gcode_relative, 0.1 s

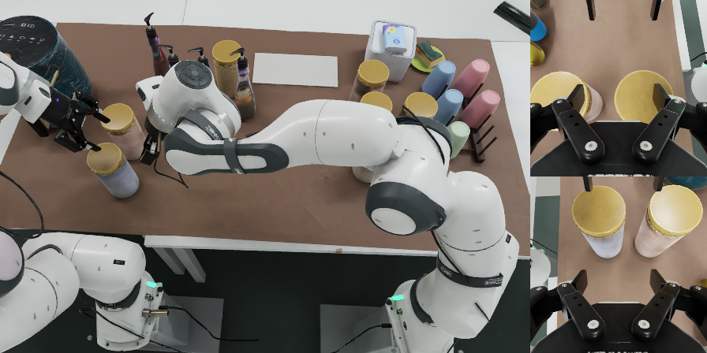R 313 341 198, 4 50 -87, 100 -6 1, 82. L 326 450 217, -3 -57 -82, -100 6 -1, 82. Camera -196 18 1077, 44 2 -90, 5 -100 0

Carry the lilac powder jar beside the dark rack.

T1 G91 G1 X-3.6 Y7.8 Z0.8 A0.0 B0.0 C0.0 S82.2
T2 G91 G1 X-3.9 Y6.0 Z-3.5 A-0.2 B-0.1 C0.0 S82.2
